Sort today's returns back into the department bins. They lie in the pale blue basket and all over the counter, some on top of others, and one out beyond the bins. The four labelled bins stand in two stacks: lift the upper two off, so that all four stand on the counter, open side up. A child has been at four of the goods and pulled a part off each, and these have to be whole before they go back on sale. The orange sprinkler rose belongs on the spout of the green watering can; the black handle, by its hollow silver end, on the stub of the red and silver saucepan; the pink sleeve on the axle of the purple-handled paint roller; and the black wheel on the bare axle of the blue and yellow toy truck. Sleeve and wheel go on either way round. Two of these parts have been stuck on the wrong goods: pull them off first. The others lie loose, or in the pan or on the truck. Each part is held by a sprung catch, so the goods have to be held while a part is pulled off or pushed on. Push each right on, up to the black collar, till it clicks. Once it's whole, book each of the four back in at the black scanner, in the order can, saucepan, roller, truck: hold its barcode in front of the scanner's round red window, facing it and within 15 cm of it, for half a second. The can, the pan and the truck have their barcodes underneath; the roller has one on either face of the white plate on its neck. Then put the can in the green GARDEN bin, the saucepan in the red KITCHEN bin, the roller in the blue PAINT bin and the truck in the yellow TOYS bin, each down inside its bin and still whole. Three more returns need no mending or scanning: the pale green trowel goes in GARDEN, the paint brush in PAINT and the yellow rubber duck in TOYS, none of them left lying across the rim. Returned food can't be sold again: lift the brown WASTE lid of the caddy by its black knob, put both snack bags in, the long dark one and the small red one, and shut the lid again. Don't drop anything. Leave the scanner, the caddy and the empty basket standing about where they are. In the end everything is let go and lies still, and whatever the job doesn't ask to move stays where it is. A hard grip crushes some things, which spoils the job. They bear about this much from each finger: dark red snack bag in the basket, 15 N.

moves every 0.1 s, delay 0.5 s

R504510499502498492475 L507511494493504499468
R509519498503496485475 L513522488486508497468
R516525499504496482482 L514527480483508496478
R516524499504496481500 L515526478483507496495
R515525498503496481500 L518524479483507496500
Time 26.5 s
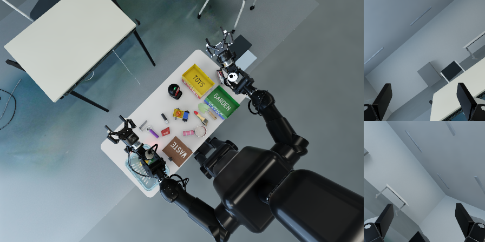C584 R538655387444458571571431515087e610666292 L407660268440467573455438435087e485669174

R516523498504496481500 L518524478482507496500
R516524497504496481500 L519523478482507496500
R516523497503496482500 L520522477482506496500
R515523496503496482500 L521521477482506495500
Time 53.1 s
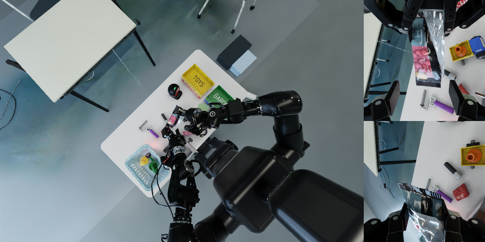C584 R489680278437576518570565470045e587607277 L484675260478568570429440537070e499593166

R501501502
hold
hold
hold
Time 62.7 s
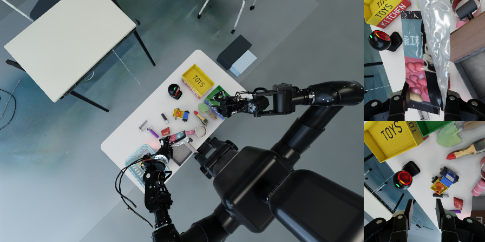C584 R544683296454586523523537410035e630602284 L482689242519581555473450583040e490600160

R519516511495511499500 L500509489496511503500
R519517510495511499500 L501512491496510503500
R524521513494515500500 L502517488494513504500
R521518511495512500500 L503514492495510502500
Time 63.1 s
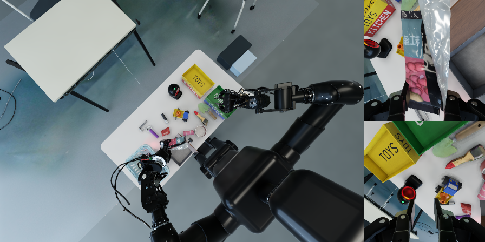C584 R552690301458587523507529405031e634605286 L481692236525584547487455588040e489601161

R521518510495512500500 L504518494495510503500
R523521513494515500500 L505525492494513504500
R521518510495512499500 L506520494495510503500e502506518
R521518510495512500500 L507522496494509503500e503507520
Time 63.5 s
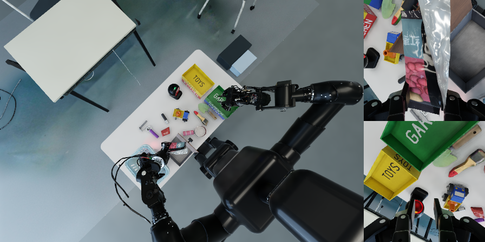C584 R559697306462589524490522403030e637607286 L481696231529589536505461592040e490602165

R524521512494515500500 L509528496493512505500
R522519510495513499500 L509524497495510503500
R521518509496512500500 L510526498495510503500
R524522511495515501500 L510531499493512505500
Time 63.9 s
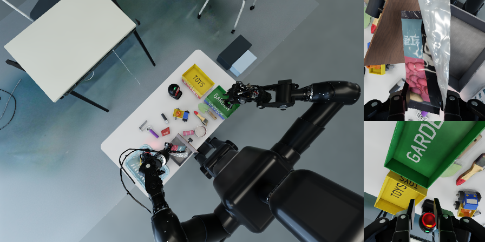C584 R568704311466591524473515405030e640610287 L483704227529592525521468592040e489605171

R522520509495513500500 L512527499494510504500
R520518508496511499500 L507513499497504502500
R519518508496511500500 L502504500
R520519507496511500500 L501501500
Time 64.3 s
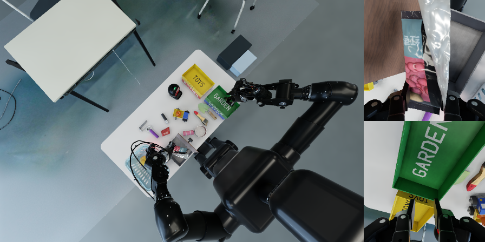C584 R575710315469592524457509410030e643613288 L485713226526595514536477591040e490608178

R516515505497508499500
R512513504498506499500
R508512503498504500500
R507511501498503499500
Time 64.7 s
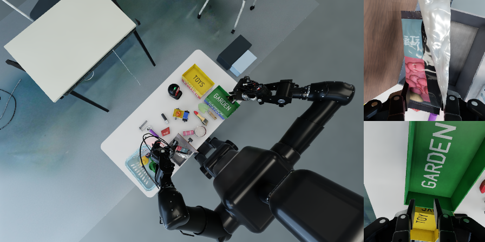C584 R583717319472593524442503419030e644616288 L488721226523597506545484588040e491612184

R506510501499503499500
R505509501
R506509501499502499500
R506508501499503499500
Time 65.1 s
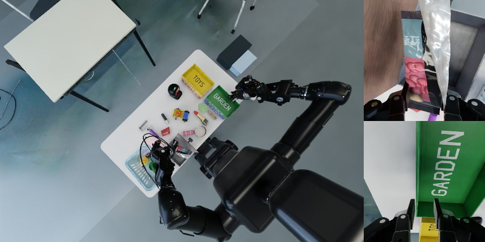C584 R588722321474594524434500425030e644617289 L488721226523597506545484588040e491612184

R505507501
R504505500
R502503499
R502502499
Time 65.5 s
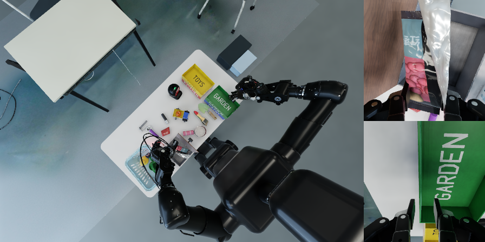C584 R589726322475594523431500428030e643618290 L488721226523597506545484588040e491612184

R502502499
R502502499
R502502499
hold
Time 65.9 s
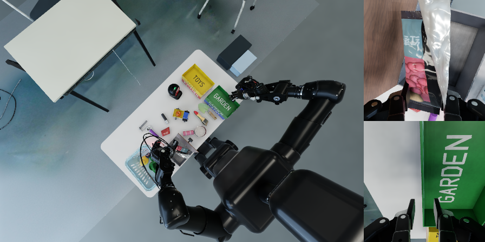C584 R590727323475594524429499429030e642619290 L488721226523597506545484588040e491612184

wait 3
R498508502 L501510500502506498500
R497517503 L501520500503511497500
R497522502 L502526499501506497500
R497523501 L501526500
R498517501 L502526500
R499512500 L502526500
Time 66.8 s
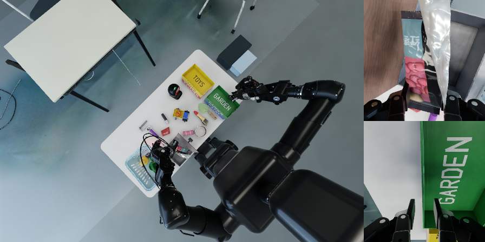C584 R591728323476594524429500429030e641619291 L488722226523597506547484587040e490613184

R498505500 L502526500e494522501
R498502499 L501526500e494523501
R498500500 L501526499
L501526499
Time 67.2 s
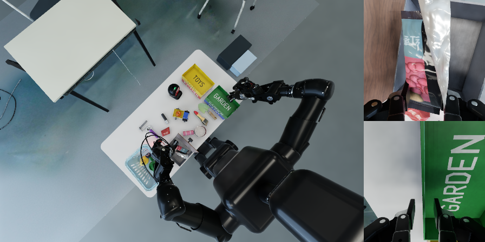C584 R590736324476594524429500429030e635622294 L488731226526596505553481583040e488621186

L502526500
R498499500 L502526500
L502520500
L502513500
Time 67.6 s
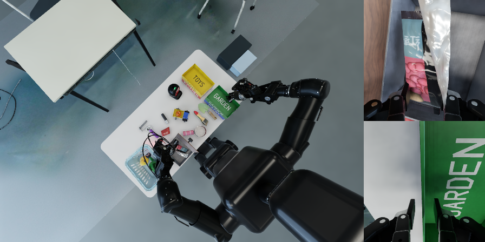C584 R590738324476594523430500429030e634624295 L488741226526596505553481583040e486630187

L501506501501500500516
L501502501501500500516
L501500501500500500512
hold
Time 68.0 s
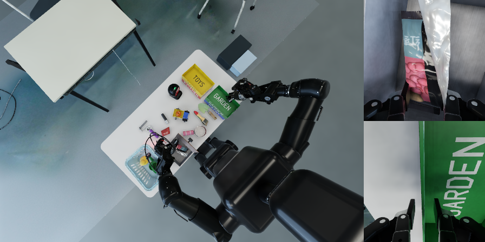C584 R589738324476594523429500429030e634624295 L489751226526596505553481583040e486637189

hold
hold
hold
hold
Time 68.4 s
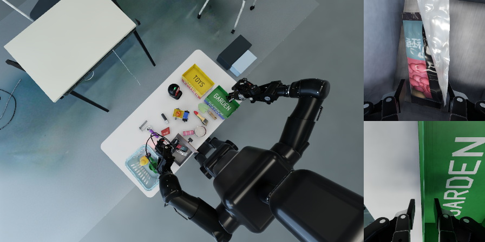C584 R589738324476594523429500429030e634624295 L489753226526596506553481583054e486640189

hold
L498488499
L496478499
L494475500
L495485500
L497488499e496492492
L498488499e496492492
L497488500
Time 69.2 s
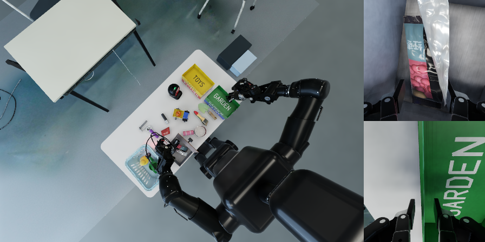C584 R589738324476594523429500429030e634624295 L489751225526596505553481583056e486638189

L497490500
L498491499
L498491499
L498491499
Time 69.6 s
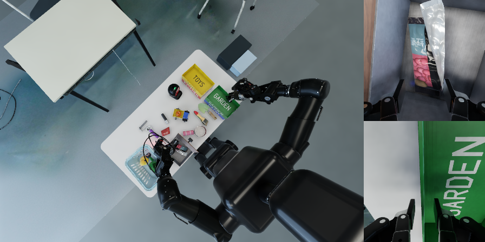C584 R589738324476594523429500429030e634624295 L488745225526596505553481583056e485633187

L498492499
L499494499
L499497499
hold
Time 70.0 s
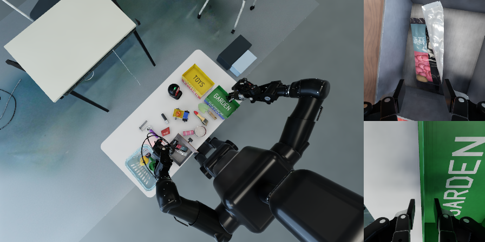C584 R589738324476594523429500429030e634624295 L487741225526596505553481583056e484630185

hold
hold
L497491504501492501500
R500500500499500501500 L495483510502485502500
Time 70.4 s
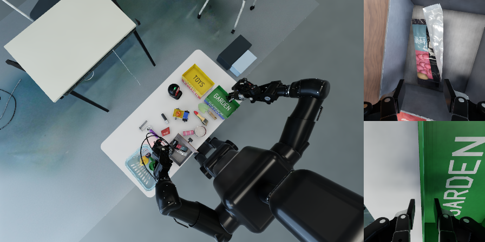C584 R589738324476594523429500429030e634624295 L487739225526596506553481583056e484628185

R500500500499500501470 L490481515502483504500
R501500500500500500470 L487483516502483504500
R501501500500500500482 L484486518502483504500
L482489520502482505500
L480494523503482505500
L482497524503483504500
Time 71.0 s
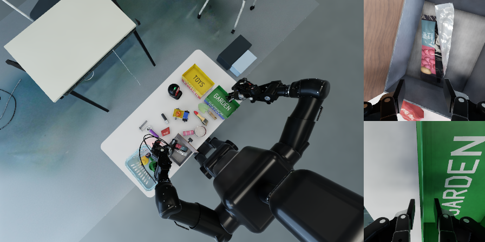C584 R589738324475594523430499429025e634624295 L486735228523597511541481589056e485625184

L481503523502483504500e509505516
L482507522502483504500e510509519
R501490499 L483512521501484505500
R501480499 L485516520501483504500
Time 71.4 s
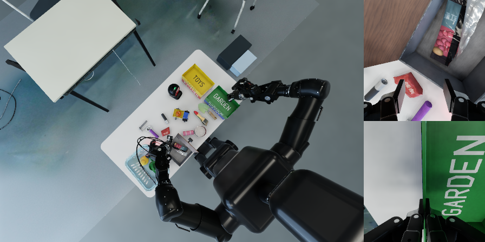C584 R589738324475594523429499429004e634624295 L479730236514597518517480596056e486622184

R498475502 L490522517500484502500
R498478503 L494523513499487501500
R499483502 L496522510499489500500
R499490502 L499513505499494500500
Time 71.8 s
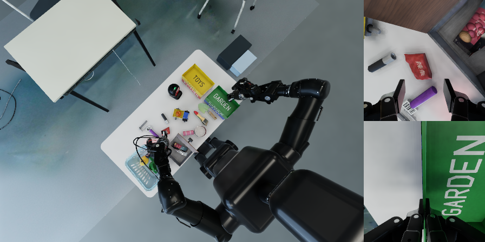C584 R589738324476594523430499429004e634623294 L470730245502597524493476597056e489625189

R499496502 L501512502
L501512503499499500500
L502513502499498499500
L502511502
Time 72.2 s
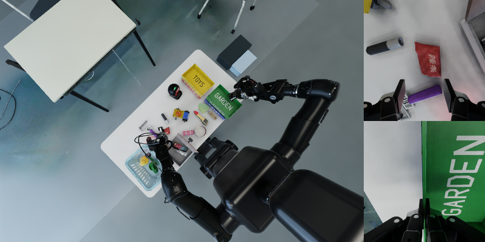C584 R589730324476594522430499429004e639620292 L465737251494597524473475593056e491633194

L501510501
L502509502500499500500
L502509501
L502509502500499500500
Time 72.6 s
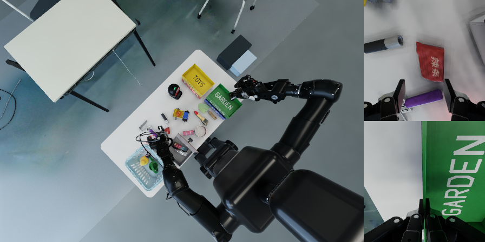C584 R589728324475594523430499429004e640619291 L464742253493597522469476592056e492639196

L501506501
L502503500
hold
hold
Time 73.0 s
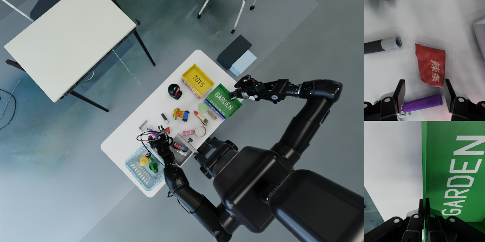C584 R589728324475594523430499429004e640619291 L464745253492597522467477592056e492642197

hold
hold
L501510502500500500512
L502518504499500500512
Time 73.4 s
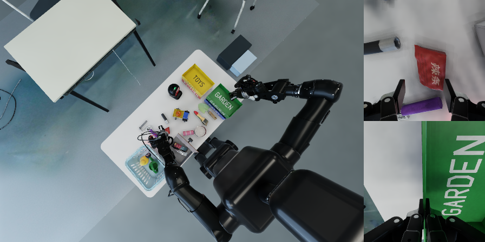C584 R589728324475594523429498429004e640619291 L464747253492597522467477591056e493645197

L504524503499500499508
L504525503
L503520501
L503514500
L501507499500500500495
L500503499500500500495
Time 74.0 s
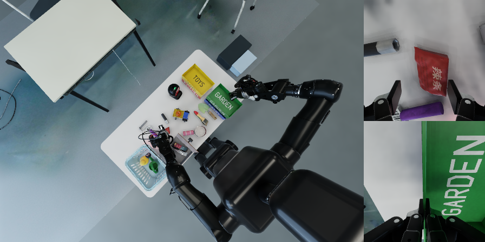C584 R589728324475594523429498429004e640619291 L464751255492597522466477591066e494650198

L500501499499500500493
L499500499499500501493
L500500500500500500493
L500500500500500500493
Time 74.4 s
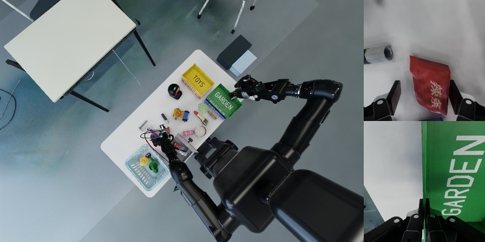C584 R589728324475594523429498429004e640619291 L465757256493597522466477591066e498658199

L498499500500500500493
L499500500500500500493
L500500500500500500493
L501501500500500500493
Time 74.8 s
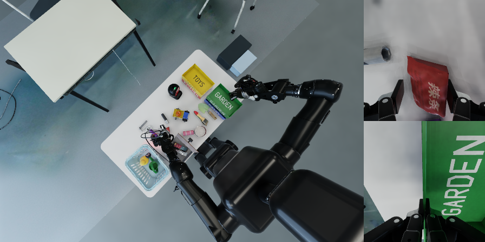C584 R589728324475594523429498429004e640619291 L466758255493597521466477591058e498659199

L501500500500500500495
hold
hold
hold
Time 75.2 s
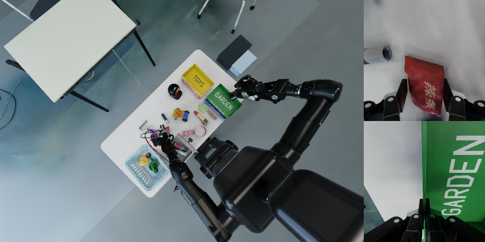C584 R589728324475594523429498429004e640619291 L465757255493597522466477591049e498659199

hold
L499500500500500500495
L499500500500500500495
L500500500500500500495
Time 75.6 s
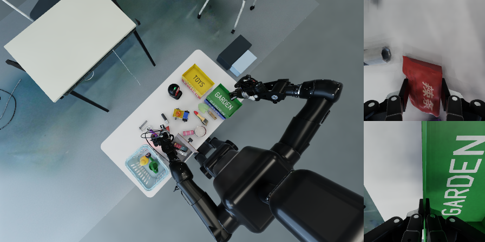C584 R589728324475594523429498429004e640619291 L466758255493597521466477591045e498659199

L501501499500500500507
hold
L499487500
L499475500
L497465503
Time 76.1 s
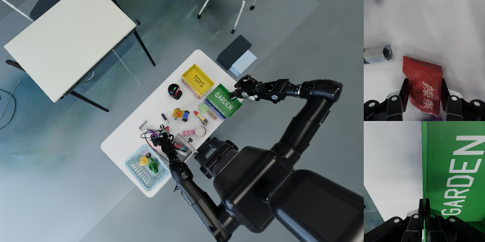C584 R589728324475594523429498429004e640619291 L465757255492597522466477591044e498659199

L497465502
L498478502
L498490502
hold
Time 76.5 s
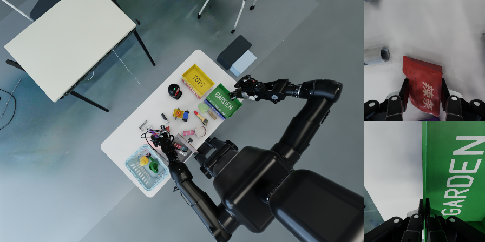C584 R589728324475594523429498429004e640619291 L466755255493598521466478591044e497655199

hold
hold
R506498505 L503488492500496499500
R512496511 L507476484499492497500
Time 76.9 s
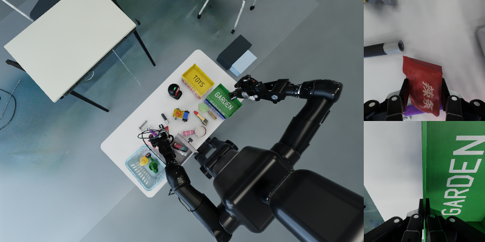C584 R589728324475594523429498429004e640619291 L465745255492597521466477591044e494644198

R516496515500500500497 L507467481499491497500
R511497511 L503475489500494499500
R511497511501500500497 L506479486499493498500
R513496512 L510478479497490496500
R517496515500500499497 L511474475497489496500
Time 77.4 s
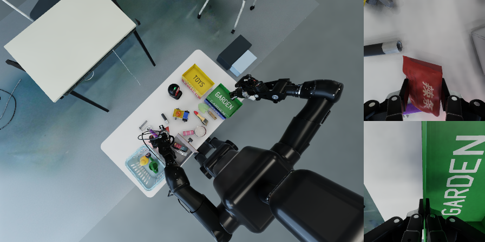C584 R590728325475594522430498429004e641619291 L467743253493598520462479590044e493640197

R521495520 L512479474497488496500
R525495524500499500497 L514486473496488495500
R526495525 L514490474495489495500
R527499525 L514493474495490495500
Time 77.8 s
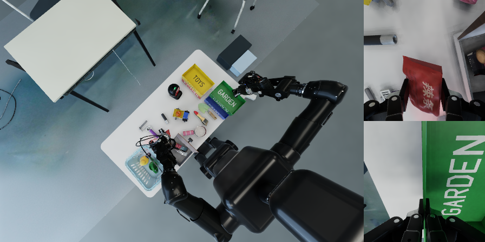C584 R595726330475594523431499428004e644619290 L470734246495598517451482585044e490628192

R527503526 L515495474495490495500
R528505527 L515497473495489495500e501488492
R518504516 L509498484497494497500e503491497
R514510512 L509498481496494497500
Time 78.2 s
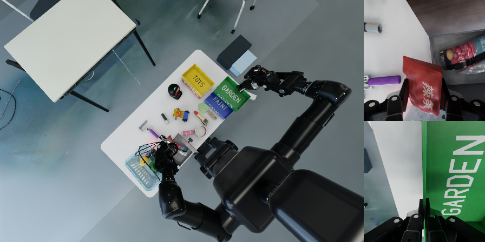C584 R603724338474594522432499427004e647620289 L475727235499599511436491576044e489619186

R513516514 L515499474494490494500
R514516514 L514500474494490494500
R509521506 L514499474494490494500
R502525501 L517499470493489493500
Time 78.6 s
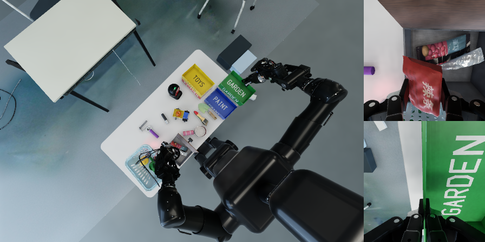C584 R613724349474594522431498427004e645622290 L481726225505600504425501567044e488615182

R502523497 L514500474494491495500
R501525497 L506500488497496498500e503495501
R500530498 L501500497e506495506
R500535496
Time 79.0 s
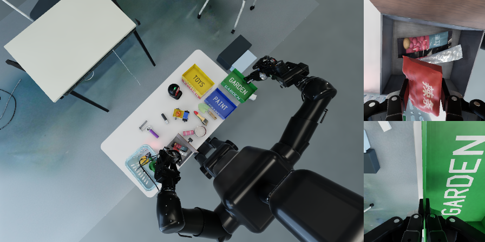C584 R618729354474594523431499427004e641626293 L486726215513599498418511556044e488613180

R502536496
R501527496
R501518496
R499509497499500499516e503508499
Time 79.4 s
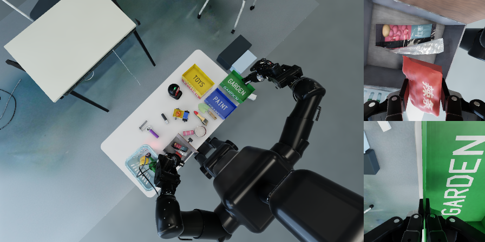C584 R618737355474594523431499427004e637632295 L491726207519598493414520547044e487612178

R499504498499500499516e504504499
R502502499500501500512
R503502499
R502502498
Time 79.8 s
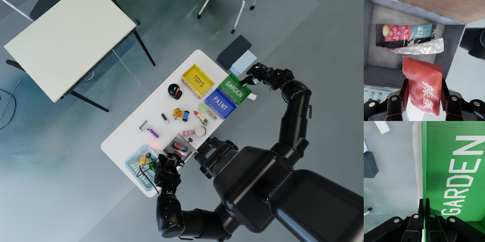C584 R618748355475594523431499427004e633641297 L491726208519598493414520547044e488611179

R501502498
R501501499
hold
hold
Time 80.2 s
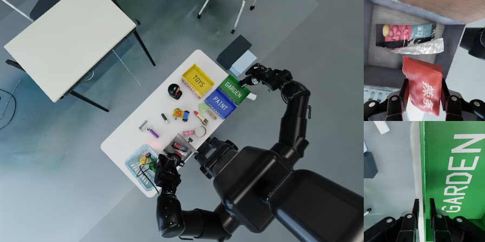C584 R618749355475594522432499427018e634643297 L491726207518598493414520547044e488611179

R502491498
R503483497
R503479500
R501486501 Le504497504
R501489501 Le504497505
R501489500
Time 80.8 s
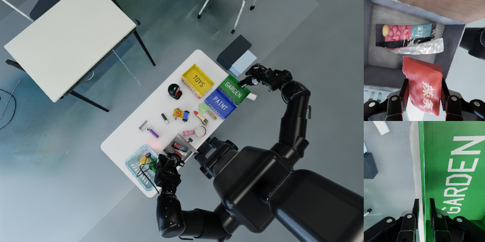C584 R618749354476594522431499427018e635642297 L491726207518598493414520547044e488611179

R502489500
R501490500
R502491500
R501491501
